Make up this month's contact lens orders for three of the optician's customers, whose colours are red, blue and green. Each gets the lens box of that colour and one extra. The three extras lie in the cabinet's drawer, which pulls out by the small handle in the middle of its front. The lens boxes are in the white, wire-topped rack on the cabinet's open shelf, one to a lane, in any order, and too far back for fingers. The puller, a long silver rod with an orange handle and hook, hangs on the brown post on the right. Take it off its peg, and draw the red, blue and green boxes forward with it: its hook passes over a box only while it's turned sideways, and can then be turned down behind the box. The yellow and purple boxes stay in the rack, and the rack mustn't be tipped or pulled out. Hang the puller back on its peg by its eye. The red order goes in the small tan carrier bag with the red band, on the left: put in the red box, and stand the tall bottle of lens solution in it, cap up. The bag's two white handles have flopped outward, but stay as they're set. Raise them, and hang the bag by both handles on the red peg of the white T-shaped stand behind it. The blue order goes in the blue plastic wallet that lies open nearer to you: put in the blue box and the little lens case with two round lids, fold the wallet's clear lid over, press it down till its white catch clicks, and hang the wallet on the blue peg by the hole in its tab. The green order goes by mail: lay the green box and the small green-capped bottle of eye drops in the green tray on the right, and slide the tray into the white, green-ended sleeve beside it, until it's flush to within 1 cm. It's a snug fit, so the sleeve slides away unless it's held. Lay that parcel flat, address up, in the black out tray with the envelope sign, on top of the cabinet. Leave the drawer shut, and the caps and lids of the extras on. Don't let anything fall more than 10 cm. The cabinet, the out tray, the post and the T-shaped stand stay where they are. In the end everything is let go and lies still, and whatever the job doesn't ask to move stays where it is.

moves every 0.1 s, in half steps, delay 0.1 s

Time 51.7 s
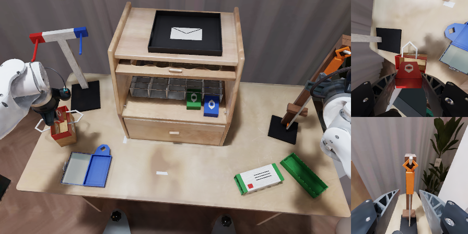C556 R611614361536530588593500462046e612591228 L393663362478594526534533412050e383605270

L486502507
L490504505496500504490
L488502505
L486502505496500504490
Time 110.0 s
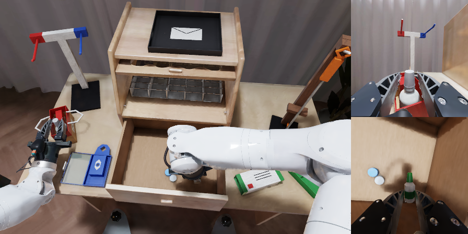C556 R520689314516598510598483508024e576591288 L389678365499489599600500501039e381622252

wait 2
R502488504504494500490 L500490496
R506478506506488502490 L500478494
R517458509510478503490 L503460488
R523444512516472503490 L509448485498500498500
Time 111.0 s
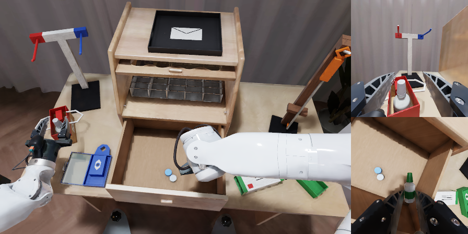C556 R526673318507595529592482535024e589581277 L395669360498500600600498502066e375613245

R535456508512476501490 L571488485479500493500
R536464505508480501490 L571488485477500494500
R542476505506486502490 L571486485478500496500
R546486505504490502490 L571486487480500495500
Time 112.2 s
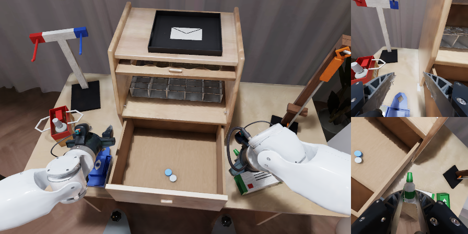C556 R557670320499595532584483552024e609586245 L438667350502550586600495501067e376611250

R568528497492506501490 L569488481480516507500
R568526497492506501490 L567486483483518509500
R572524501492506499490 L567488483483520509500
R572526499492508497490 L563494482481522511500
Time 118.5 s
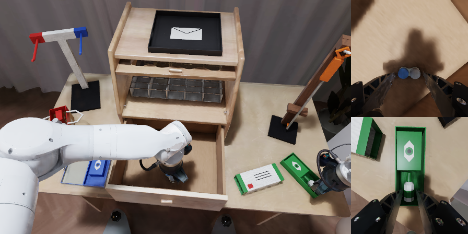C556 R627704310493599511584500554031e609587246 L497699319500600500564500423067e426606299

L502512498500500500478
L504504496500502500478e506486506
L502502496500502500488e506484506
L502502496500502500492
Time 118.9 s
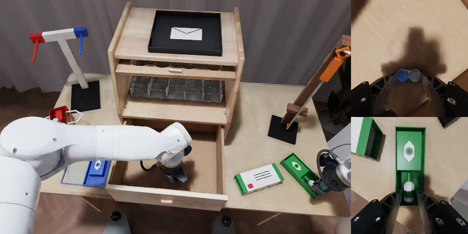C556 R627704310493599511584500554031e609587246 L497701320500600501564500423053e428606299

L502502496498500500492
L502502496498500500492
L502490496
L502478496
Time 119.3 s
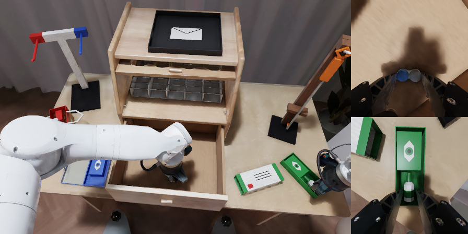C556 R627704310493599511584500554031e609587246 L497701319500600500564500423053e428604300

L500454502
L498438504e501426510
L500448506e507424510
L498466506
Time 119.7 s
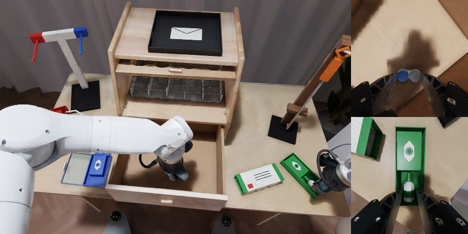C556 R627704310493599511584500554031e609587246 L497692319500600499564499423053e428597301

L498486500
L500494502
hold
hold
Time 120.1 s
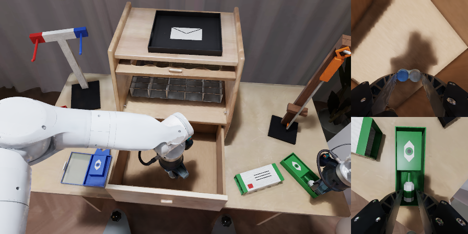C556 R627704310493599511584500554031e609587246 L497689319500600500564500423053e428592301

R500490500 L492490501502504500490
R500478500 L484484501504506500490
R496456500 L470470502504508502490
R494440500 L460460501506512504490e475438492
R472454500500500504469 L454454503508512503490e473426488
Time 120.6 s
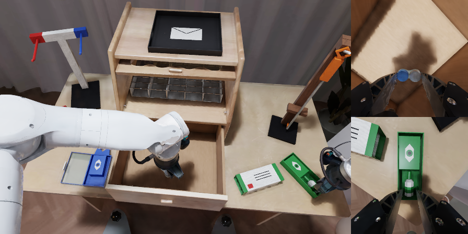C556 R627697310494599510584500555031e610586242 L492685319499600502560502420053e424588300

R451476493500500504469 L446456502508514505490
R437494484498500504485 L448458500506512504490
R429500485498500506500 L452460495504510502490e460450475
R429502483498500506500 L450462495e460446471
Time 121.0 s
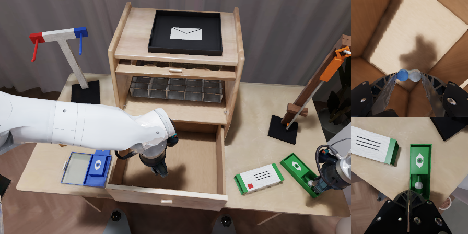C556 R617693308491599509584502554000e611587234 L482676319497600508552508415053e416577296

R429502483500500506500e502522470 L444466498500502498490
R427502483500500506500 L443472494498496494490
R427502481498500506500 L445474492498492494490e449468459
R429502481496498506500 L445476492493488492490e455464457
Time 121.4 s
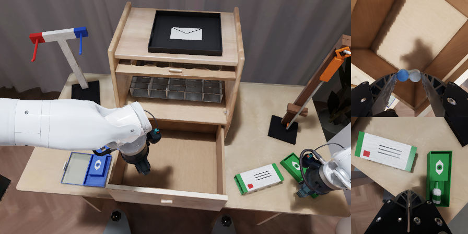C556 R603694304488599509584506553000e612590229 L470669318499600507552507415053e405571289

R429502481498498506500 L439480492491482491490
R430504479498500506500 L437486490489478489490
R428504477496500506500 L439490488489476487490e450486447
R430502477496498504500 L437494490489472489490
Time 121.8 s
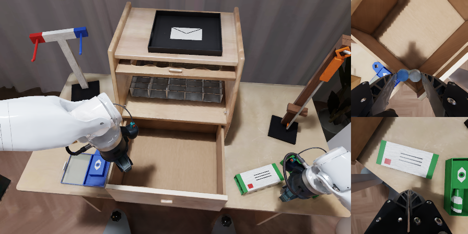C556 R589694301484598508584510553000e612592227 L458665316506600501563497423053e394567279

R432500475496498504500 L437498488487472489490
R434498471494496504500 L443504490487472489490
R434498469494496504500 L444508496491470493490
R436494468492496505500 L452518495494470496490e486490473
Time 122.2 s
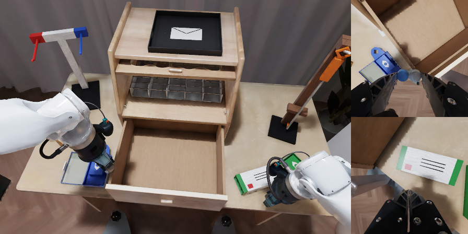C556 R575693296480598506583513554000e612591227 L446665314514599494577485438053e386567270

R438492466492494507500 L456524497496470498490e497482484
R440488466492492505500 L458532499496472502490
R439486462490494505500 L460540501498472504490
R441484464492492505500 L468550502499470508490
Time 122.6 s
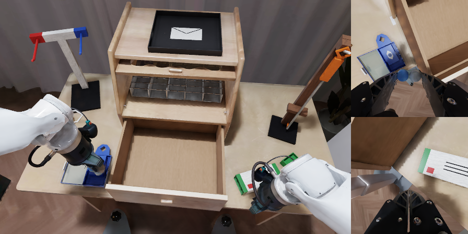C556 R562691290476597500581519555000e612590229 L437671313516599495588483456053e384566267

R443482462492490505500 L472556500499470510490e524488528
R443480460490490505500 L474560502501472514490e529492536
R443480462490490505500 L472564502501472516490
R443480466492490503500 L476564502501472514490
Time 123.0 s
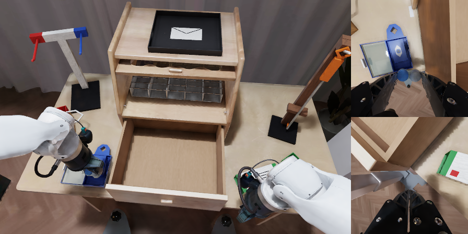C556 R550687282473596493577526559000e611588233 L432683314509600498597491477053e387566271

R444480468494490502500 L476562504503472514490
R442480474496490504500 L484546503503480510490
R440482478498492502500 L490528501500488506490
R441484484502492500500e477448566 L496512504500494504490
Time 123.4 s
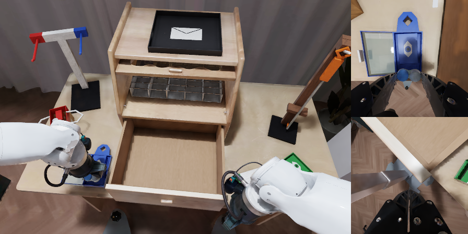C556 R538683277471595488573530562000e610583241 L428694314501600500600499494053e391569277

R439484488504490502500e471444570 L500504504
R445484494506490500500 L502500504
R442486498508490499500
R436486502512490499500
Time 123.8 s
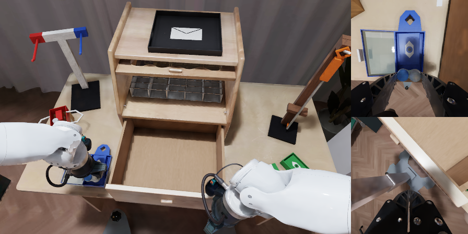C556 R525679276471595491569527567000e604574254 L427695314499600500600501495053e392570279

R434486507512490499500
R434488509514490499500
R433488515516492499500
R433488511514492499500
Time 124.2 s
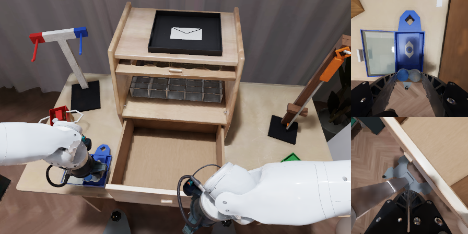C556 R511676279472596499566519573000e594569268 L427695314499600500600501495053e392570279

R433488515516490499500
R433488515516490499500
R439488514514492499500
R459492511510496499500
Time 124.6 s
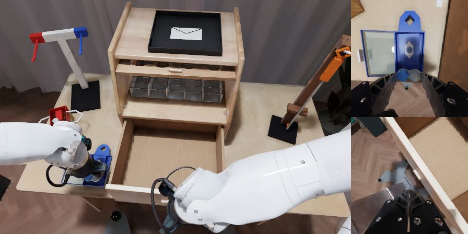C556 R498674282473596509561510578000e581566280 L427695315499600501600501495053e392570279

R468494508508496499500
R468496508506496500500
R470496508506498500500e473510520
R476496508506498500500e479510515
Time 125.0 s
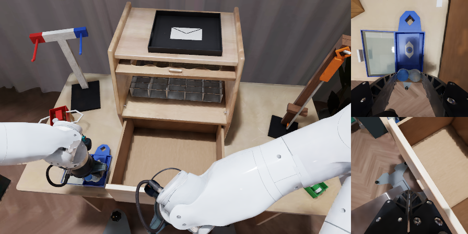C556 R491672284473595514559505581000e573565285 L427695315499600501600501495053e392570279

R480498501
R486500503502498500500
R488500505
R486498505504500500500
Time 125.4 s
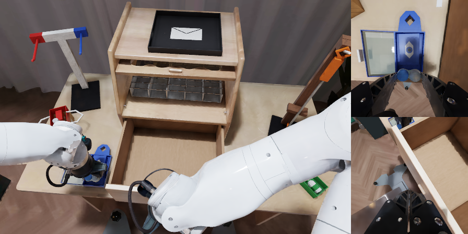C556 R487672285473595516558503582000e569566287 L427695315499600501600501495053e392570279

R486498505
R486498501502498500500
R492500503
hold
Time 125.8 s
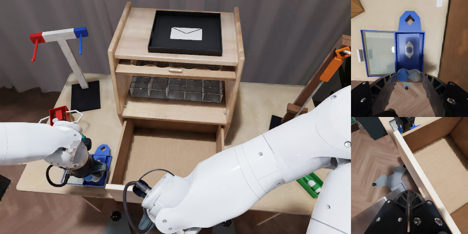C556 R485671285473594518557501582000e567566288 L427695315499600501600501495053e392570279

hold
hold
L498514500
L498526500
L500522500
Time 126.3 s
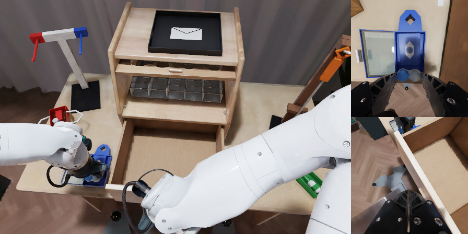C556 R485671285473594518557501582000e566566288 L427696315499600501600501495053e392571279

L500518502
L500518502
L500516500
L502514500
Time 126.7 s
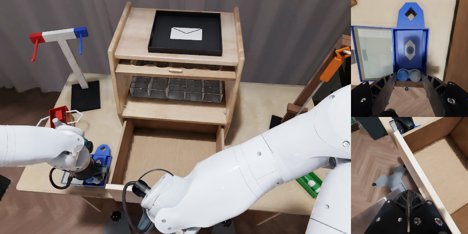C556 R485671285473594518557501582000e566566288 L427701315499600500600501496053e393573281

L502512500
L502514500
L500514502
L500508500
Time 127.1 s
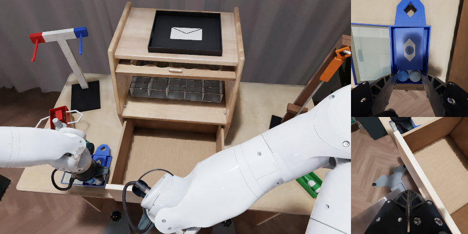C556 R485671285473594518557501582000e566566288 L427703315499600500600501495053e394575283

L500502502500502500514
L502500502500502500510
L502500500500500500505
hold
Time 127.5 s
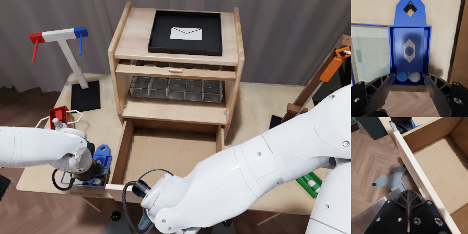C556 R485671285473594518557501582000e566566288 L427704315499600501600501495062e394575283

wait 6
R500504506 L500490500
R501508512 L500478500
R504516526502500500500 L496458502
R504522536 L494444500502498496500
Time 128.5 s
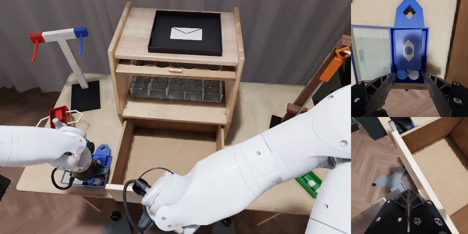C556 R485673287472594519557500582000e567567288 L427701315499600500600501495062e393574281

R507516550504508504500 L484454501503494484525
R508508562506516506500 L472470498504492472525
R509504572508520505500 L462480499504488468514e427530405
R509502576508522505500 L462482501504486466500
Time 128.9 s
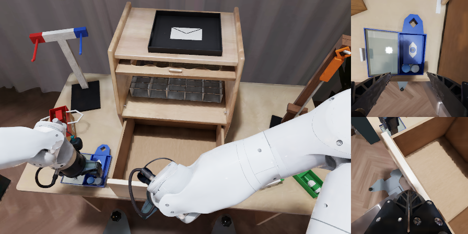C556 R485675297471593523562500578000e569570288 L424692314514599502599486498086e383573268

R509500576508522505500e518524499 L460482503506486466500
R511500575508522503500e518528499 L460482503506486466500
R509500574508522505500 L460484503508486465500
R507498574508520505500 L460484507508484467500
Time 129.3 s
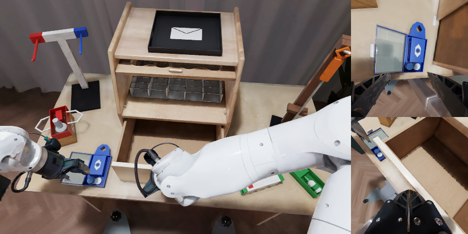C556 R487676312472590533573498568000e571574288 L417689314539592508592461506087e372583249

R509498576508520505500 L465486508508482467500
R507498578508522505500 L465486512510482469500
R507498576508522505500 L465488514512480469500
R509498576508522505500e502528504 L467486520514478471500
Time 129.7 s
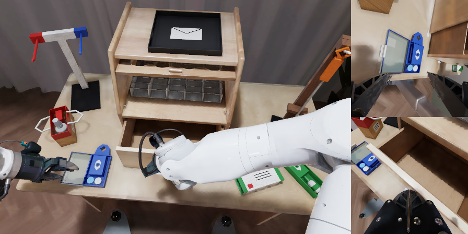C556 R488676326473587541583499556000e571577289 L410686315558579519579440512087e370594236

R509498576508520505500e502532504 L467490518512478473500
R509500576508522505500 L467490520514478473500e498492502
R509498574508522505500 L467500518516480475500e497474520
R509498570508520505500 L465508510517482479500
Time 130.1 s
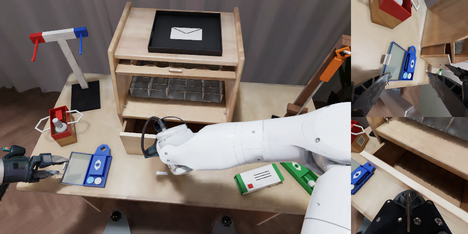C556 R489676340477584549590499544000e570581290 L405683320569562538561422515087e370599231

R508498562506514504500 L465516508521482481500
R508498556504510502500 L467518512525484480500e514580471
R507496544504506502500e498518502 L471522512525486480500
R504496536e500516502 L469520516529486482500
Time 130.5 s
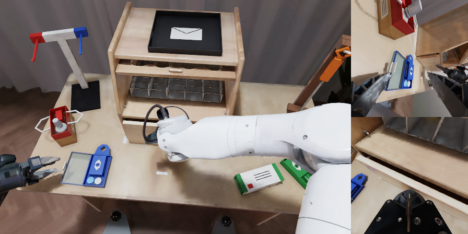C556 R490676352479581554593500536000e568584291 L398685323572543554547412507087e372607230

R504498526 L473516514521488487500
R503496520 L481512509513490491500
R503496510 L490504507508496497500
R502496506 L498504500
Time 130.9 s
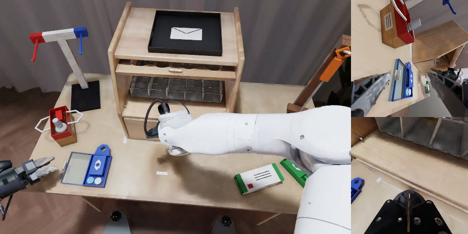C556 R491676356479581555594500535000e568585292 L394688325571528565539408497087e376619229

R510494499
R520492493
R537488477
R548488465
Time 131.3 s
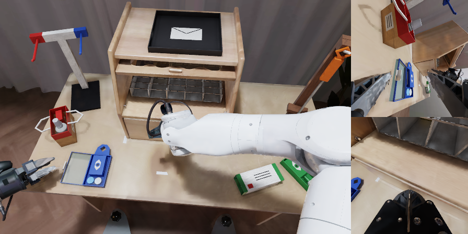C556 R494675355479581555594500535000e571585290 L394688325571528565539408497087e376620229

R553486460
R548488463
R530490476e536504475
R525492480e531506478
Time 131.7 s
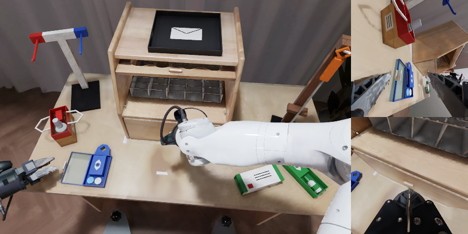C556 R504673348480581555594500535000e581583284 L394688325571528565539408497087e376620229

R523492478
R521494481
R517494485
R515494487
